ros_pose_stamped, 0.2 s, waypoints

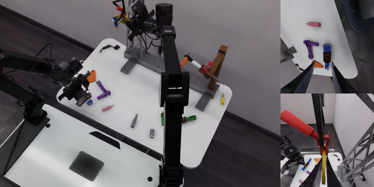R 418 106 354, 6 96 -28, 100 -6 0, 6. L 202 216 68, 33 -18 -93, -83 42 -38, 44. Camera -399 -397 1233, 51 27 -82, 48 -88 0
right_pose: {position: {x: 0.4183, y: 0.1064, z: 0.3535}, orientation: {x: -0.584, y: -0.547, z: -0.437, w: 0.411}}
right_gripper: {position: 0.0059}
left_pose: {position: {x: 0.2023, y: 0.2162, z: 0.0677}, orientation: {x: -0.512, y: 0.837, z: -0.166, w: 0.098}}
left_gripper: {position: 0.0443}

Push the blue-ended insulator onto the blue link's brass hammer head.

right_pose: {position: {x: 0.4175, y: 0.1069, z: 0.3536}, orientation: {x: -0.583, y: -0.548, z: -0.436, w: 0.412}}
right_gripper: {position: 0.0000}
left_pose: {position: {x: 0.2023, y: 0.2131, z: 0.0485}, orientation: {x: -0.517, y: 0.832, z: -0.171, w: 0.103}}
left_gripper: {position: 0.0457}
